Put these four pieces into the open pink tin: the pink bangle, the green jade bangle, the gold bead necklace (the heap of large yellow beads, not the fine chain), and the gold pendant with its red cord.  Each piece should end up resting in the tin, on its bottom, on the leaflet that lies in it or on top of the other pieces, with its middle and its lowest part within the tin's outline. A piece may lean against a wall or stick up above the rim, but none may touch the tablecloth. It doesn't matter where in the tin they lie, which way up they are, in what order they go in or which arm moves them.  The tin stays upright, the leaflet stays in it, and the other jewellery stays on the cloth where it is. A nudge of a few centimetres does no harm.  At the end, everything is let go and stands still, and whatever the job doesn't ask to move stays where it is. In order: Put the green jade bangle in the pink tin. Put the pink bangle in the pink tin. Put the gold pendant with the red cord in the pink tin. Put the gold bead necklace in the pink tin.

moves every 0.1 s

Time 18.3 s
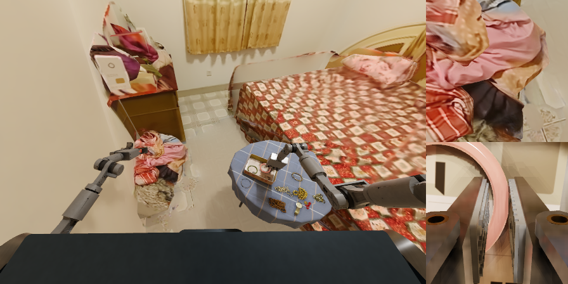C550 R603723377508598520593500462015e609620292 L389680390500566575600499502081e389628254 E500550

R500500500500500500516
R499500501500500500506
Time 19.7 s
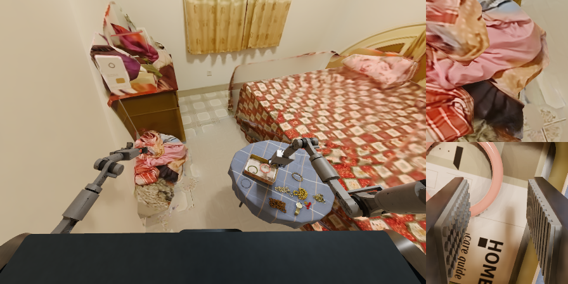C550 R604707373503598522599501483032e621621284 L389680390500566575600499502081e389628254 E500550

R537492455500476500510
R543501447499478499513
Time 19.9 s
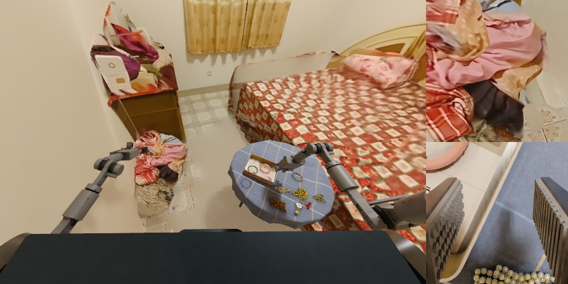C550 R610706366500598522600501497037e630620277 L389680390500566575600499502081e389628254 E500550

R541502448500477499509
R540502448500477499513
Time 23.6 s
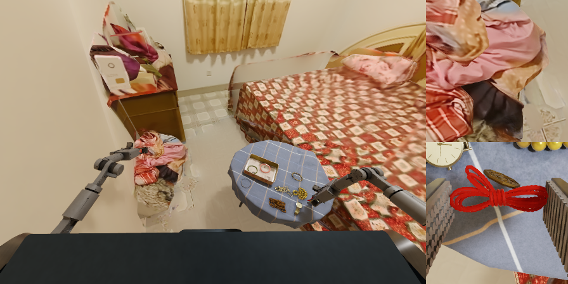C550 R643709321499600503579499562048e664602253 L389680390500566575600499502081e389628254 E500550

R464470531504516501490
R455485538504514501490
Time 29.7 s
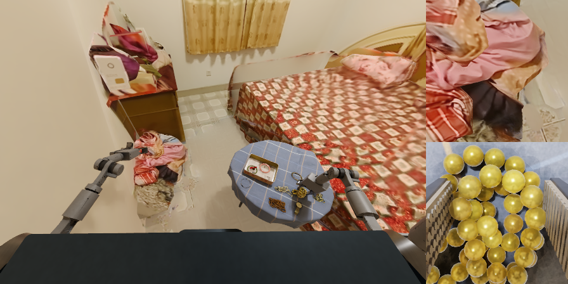C550 R646723340513598514571501429046e630624257 L389680390500566575600499502081e389628254 E500550

R499499498500500500460
R499500498499500500460
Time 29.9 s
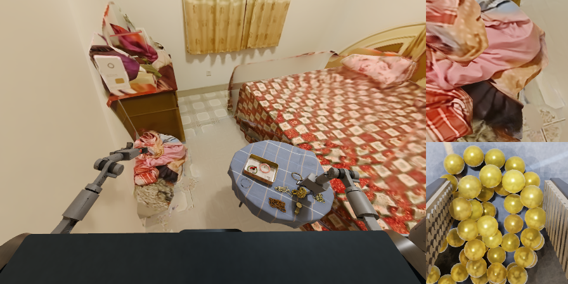C550 R646723339513598514571501429046e630624257 L389680390500566575600499502081e389628254 E500550

R500500500499500500460
hold
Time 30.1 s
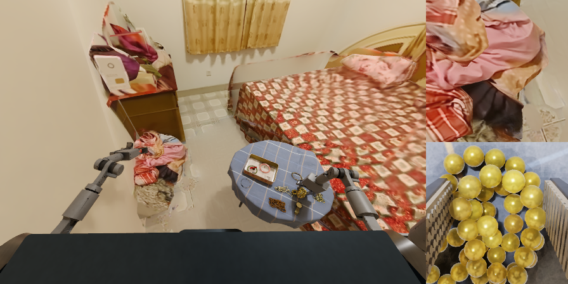C550 R645723339513598514571501429046e630624257 L389680390500566575600499502081e389628254 E500550

hold
hold
hold
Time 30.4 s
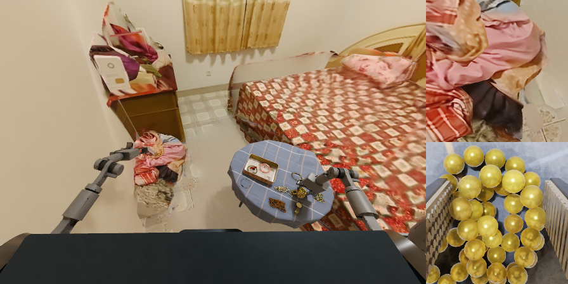C550 R645723339513598514571501429046e630624257 L389680390500566575600499502081e389628254 E500550

R500486500
R500472500
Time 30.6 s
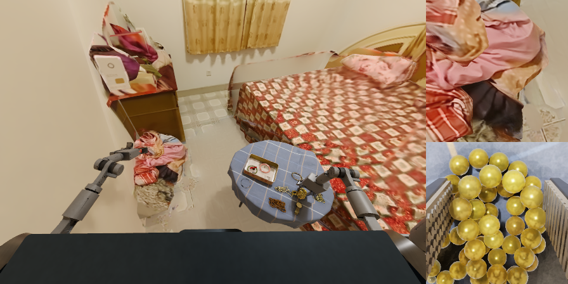C550 R644720338512599512571500429046e630624256 L389680390500566575600499502081e389628254 E500550

R499455502
R499443503
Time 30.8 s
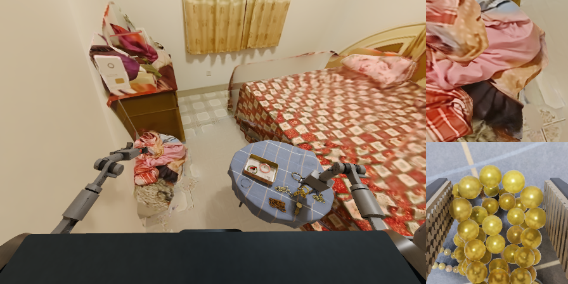C550 R643710338512599512571500429046e632623255 L389680390500566575600499502081e389628254 E500550

R487444513
R475449522
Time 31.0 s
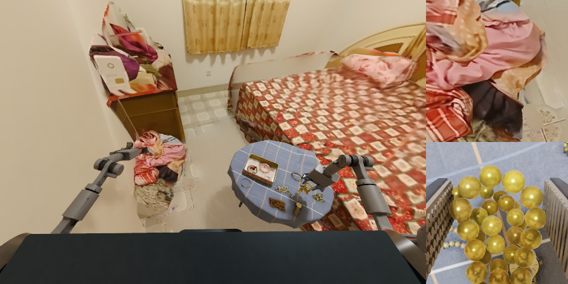C550 R641699340512599511570499429046e634623258 L389680390500566575600499502081e389628254 E500550

R460467533
R452484539
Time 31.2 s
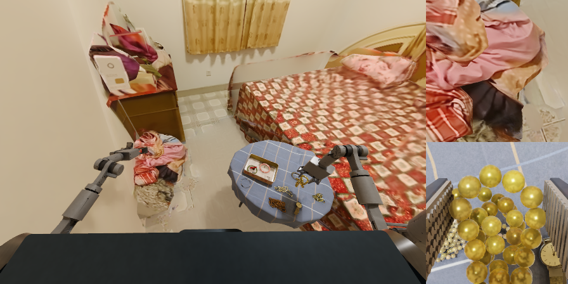C550 R633693347513598513570500429046e630623265 L389680390500566575600499502081e389628254 E500550

R446494541
R445497541
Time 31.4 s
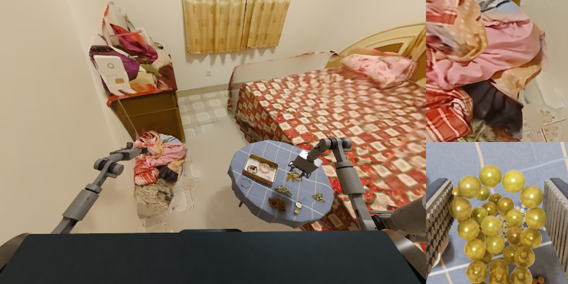C550 R622692355513598513570500429046e623624274 L389680390500566575600499502081e389628254 E500550

R445499540
R445500540
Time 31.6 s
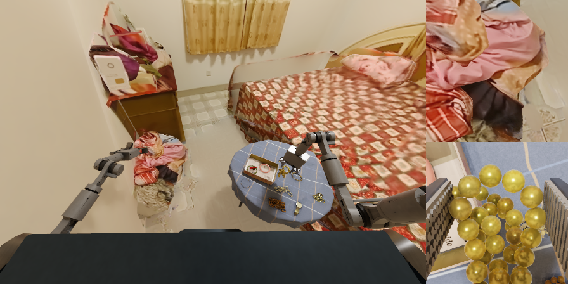C550 R611692362513598512570499429046e616623282 L389680390500566575600499502081e388628254 E500550

R452513535
R460526529
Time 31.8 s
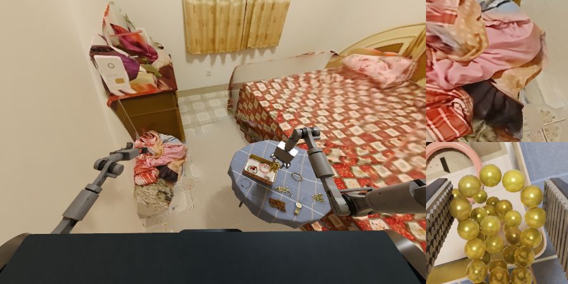C550 R603694369513598514571501429046e610622288 L389680390500566575600499502081e388628254 E500550

R477535514
R489538505
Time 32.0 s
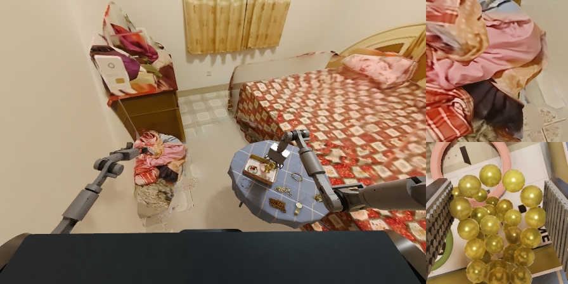C550 R597704372512598513571501429046e605621291 L389680390499566575600499502081e388628254 E500550

R497534501
R499528499
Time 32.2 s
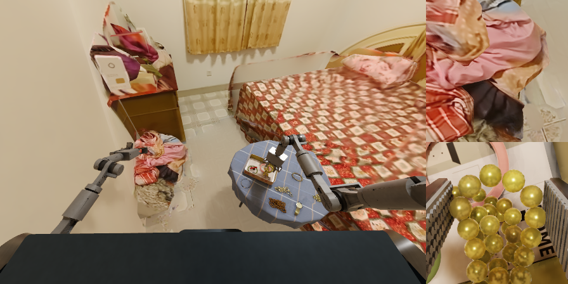C550 R598711372513598513570500429046e603621291 L389680390500566575600499502081e388628254 E500550

R499523499
R499521499
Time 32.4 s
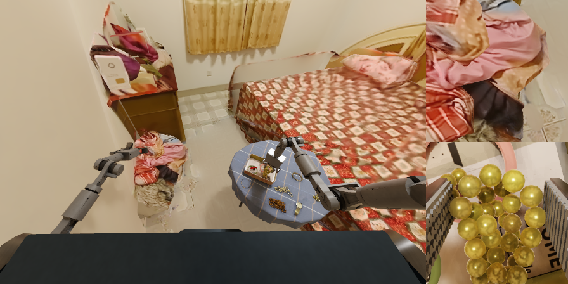C550 R597714374512598514570502429046e603621292 L389680390499566575600499502081e388628254 E500550

R500512499500500500517
R500503499500500500517
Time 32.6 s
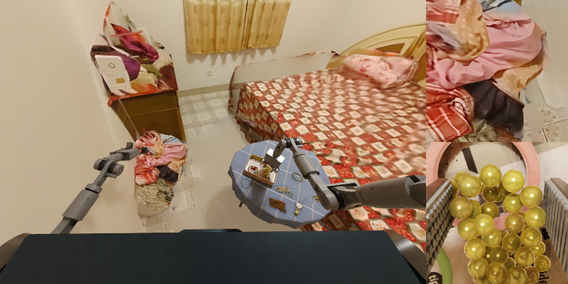C550 R597716374512598515570502429050e602620292 L389680390500566575600499502081e388628254 E500550

R501502498500500500516
R500501500500500500509
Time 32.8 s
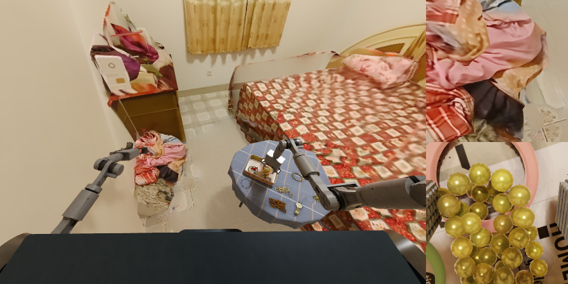C550 R597717373512598514570501429060e602621292 L389680390500566575600499502081e388628254 E500550

hold
hold
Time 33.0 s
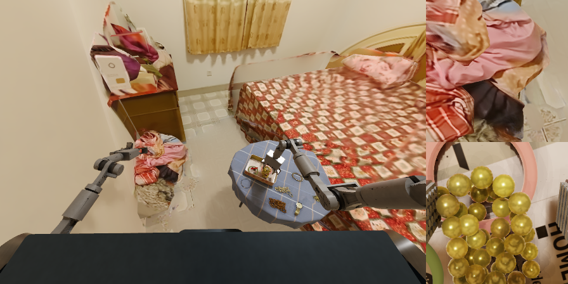C550 R597717373512598514570501429060e602621291 L389680390500566575600499502081e388628254 E500550

hold
hold
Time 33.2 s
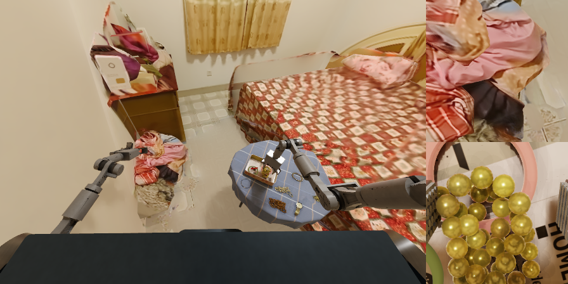C550 R597717373512598514570501429060e602621291 L389680390500566575600499502081e388628254 E500550

hold
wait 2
R501485500
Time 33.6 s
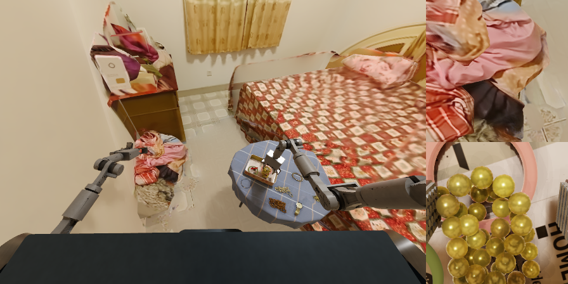C550 R597716372512598513570501429060e602621291 L389680390500566575600499502081e388628254 E500550

R501470499
R508455497501500500509
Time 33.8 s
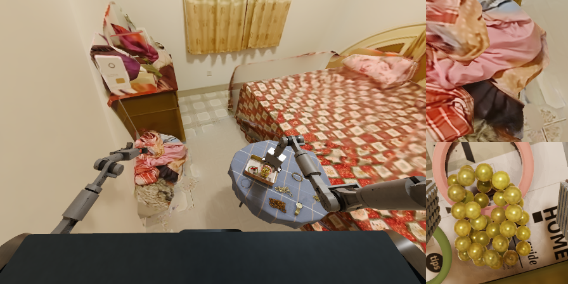C550 R597709372512598513571501429061e604621290 L389680390499566575600499502081e388628254 E500550

R516447492500500501509
R525460489500500500519
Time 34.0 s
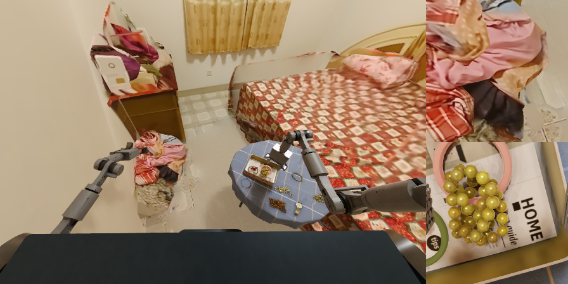C550 R600698370511598513571501429068e608622288 L389680390500566575600499502081e388628254 E500550

R529475488501500499515
R518489491500500500511
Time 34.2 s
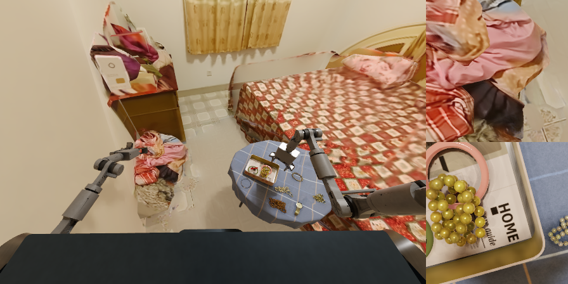C550 R606694367512598513571500429078e612622286 L389680390500566575600499502081e389628254 E500550

R506497498
hold
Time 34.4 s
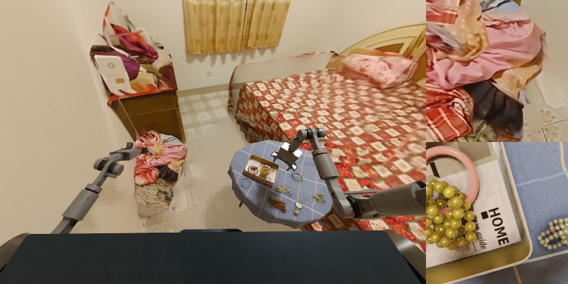C550 R607693367512598513571500429079e613622286 L389680390500566575600499502081e388628254 E500550

hold
hold
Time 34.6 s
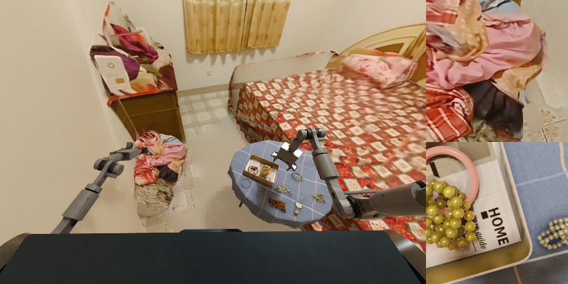C550 R607693367512598513571500429079e613622286 L389680390500566575600499502081e388628254 E500550

hold
hold
